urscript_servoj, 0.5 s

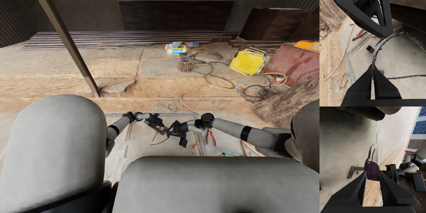R joints -22 43 -52 -96 -75 -42 -5, 394 0 199, 4 78 -62, 1 62 78, 32. L joints -18 25 -29 -64 -24 -50 -61, 464 37 170, -13 -78 -62, -76 48 -44, 3. Torso joints 53. Base. Camera 63 58 776, 70 1 -72, 1 -100 0
servoj([-0.3849, 0.7497, -0.9127, -1.6763, -1.3174, -0.7335, -0.0957]) # right
rq_move(164) # right
servoj([-0.3112, 0.4302, -0.5012, -1.1219, -0.4124, -0.8800, -1.0631]) # left
rq_move(246) # left
set_torso([0.053])
set_base([0.000, 0.000, 0.0000])

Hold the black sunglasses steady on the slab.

servoj([-0.3740, 0.7064, -0.9119, -1.6465, -1.3313, -0.7246, -0.1084]) # right
rq_move(197) # right
servoj([-0.3111, 0.4224, -0.4955, -1.1117, -0.4108, -0.8911, -1.0669]) # left
rq_move(255) # left
set_base([0.000, 0.000, -0.0002])
